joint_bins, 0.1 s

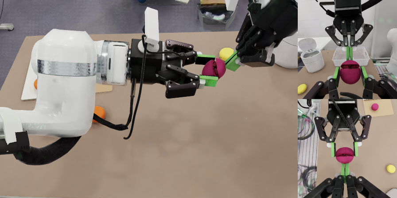R joints 55 -21 -24 -128 21 123 -70, 413 -87 263, -1 50 -87, 100 4 1, 3. L joints -60 -9 28 -137 -104 125 133, 411 -47 244, 4 -99 -16, -100 -4 0, 49. Camera -12 18 694, 61 10 -78, 7 -99 -8

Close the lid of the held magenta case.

128 129 128 129 128 128 129 11 128 128 128 128 128 128 128 29
